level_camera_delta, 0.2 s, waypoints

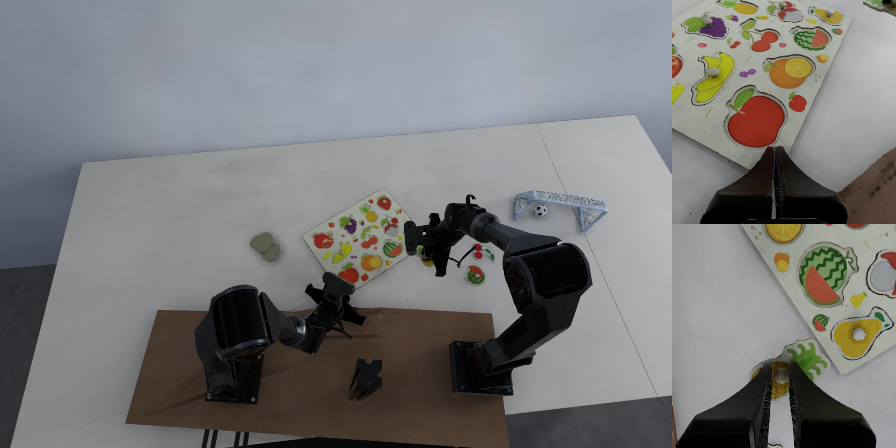R 229 910 374, -14 99 -1, 2 2 100, 11. L 17 959 289, 39 68 63, 85 0 -52, 0. Camera 976, -1 89 46, 100 1 0

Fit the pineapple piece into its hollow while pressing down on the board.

R469491527497494497489 L495510493496500503500
